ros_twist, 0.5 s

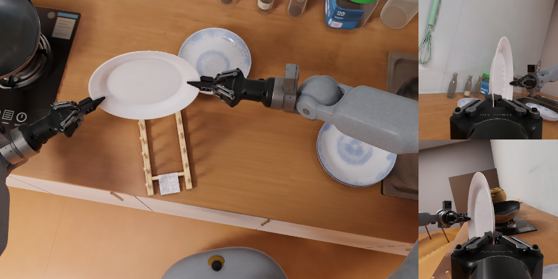R 546 3 197, 34 94 -7, 92 -34 -19, 4. L 544 217 187, 35 -93 6, -91 -33 24, 3. Camera 152 27 1058, 28 -5 -96, -17 -99 0

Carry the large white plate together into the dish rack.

right_twist: {linear: {x: 0.004, y: -0.015, z: -0.010}, angular: {x: 0.03, y: -0.08, z: -0.02}}
right_gripper: {position: 0.000}
left_twist: {linear: {x: 0.009, y: -0.015, z: -0.005}, angular: {x: 0.02, y: -0.06, z: 0.00}}
left_gripper: {position: 0.000}
